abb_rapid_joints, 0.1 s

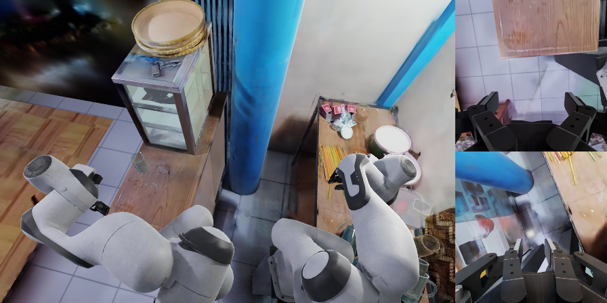R joints -18 -44 -28 -166 3 126 -52, 269 -378 262, 25 27 -93, -51 -78 -36, 30. L joints 45 -46 26 -153 19 110 27, 91 538 335, 2 2 -100, -26 -97 -2, 85. Camera -199 47 1207, 54 3 -84, 5 -100 0
T_ROB_R: MoveAbsJ [-18.4,-44.5,-27.8,-165.8,3.3,126.1,-52.5], vmax, fine, tool0;
T_ROB_R: g_MoveTo 29.7;
T_ROB_L: MoveAbsJ [45.3,-45.7,25.8,-152.5,18.8,110.4,27.4], vmax, fine, tool0;
T_ROB_L: g_MoveTo 84.9;

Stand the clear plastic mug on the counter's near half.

T_ROB_R: MoveAbsJ [-24.9,-43.2,-34.5,-163.5,1.7,125.2,-53.1], vmax, fine, tool0;
T_ROB_R: g_MoveTo 29.9;
